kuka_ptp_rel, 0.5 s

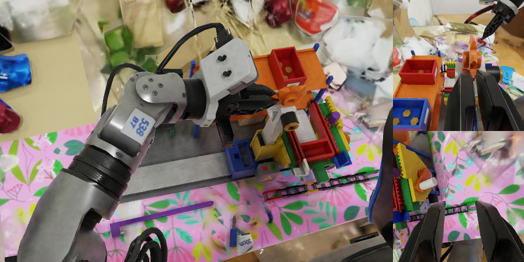R joints 34 -68 -21 -15 105 34 -1, 187 -278 118, 59 25 -77, -24 -85 -46, 29. L joints -56 51 -43 -3 -50 17 -48, 267 -29 222, -5 -96 -28, -100 5 0, 6. Camera 20 194 715, 40 -21 -89, -28 -95 10

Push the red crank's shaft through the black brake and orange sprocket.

R: PTP_REL {A1 -5.85, A2 2.55, A3 -0.94, A4 4.02, A5 3.71, A6 7.19, A7 -13.22}
R: GRIP(29.9)
L: GRIP(0.0)
